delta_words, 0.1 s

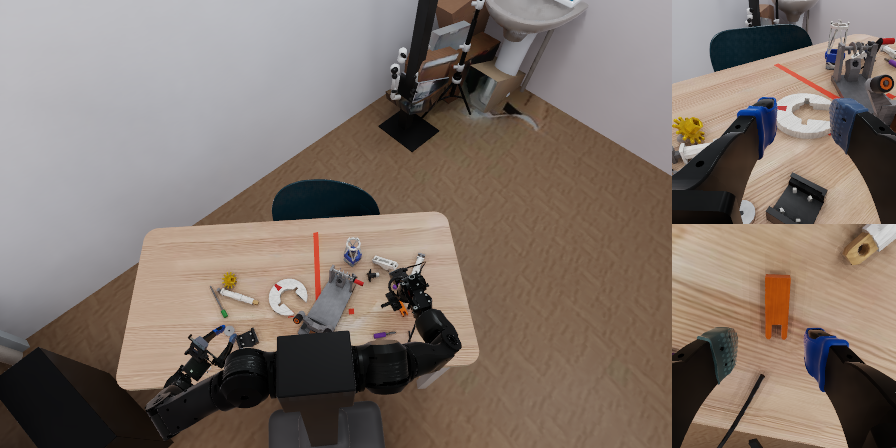R 206 1272 444, 2 100 2, 91 -3 42, 45. L -326 1160 315, 57 1 82, 82 0 -57, 37. Camera 1334, -1 86 51, 100 1 0

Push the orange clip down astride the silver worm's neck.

R right 7 down 5 near 2 tipnear 1 cw 1 close 1 L right 0 open 1
